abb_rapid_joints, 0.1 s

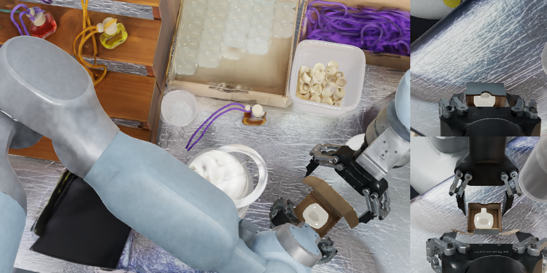R joints 14 41 -73 96 3 14 -66, 321 -154 47, -33 22 -92, 55 84 0, 103. L joints -4 -81 86 -108 67 -3 70, 285 -132 17, 38 -25 -89, 55 83 0, 76. Camera 128 14 1008, 26 5 -96, 20 -98 0
T_ROB_R: MoveAbsJ [14.0,41.2,-73.4,95.8,2.5,14.0,-66.0], vmax, fine, tool0;
T_ROB_R: g_MoveTo 103.2;
T_ROB_L: MoveAbsJ [-4.3,-81.2,85.6,-107.8,67.0,-2.5,69.8], vmax, fine, tool0;
T_ROB_L: g_MoveTo 76.2;

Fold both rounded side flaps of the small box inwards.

T_ROB_R: MoveAbsJ [13.8,40.9,-73.6,96.9,2.2,13.0,-65.7], vmax, fine, tool0;
T_ROB_R: g_MoveTo 103.6;
T_ROB_L: g_MoveTo 76.5;
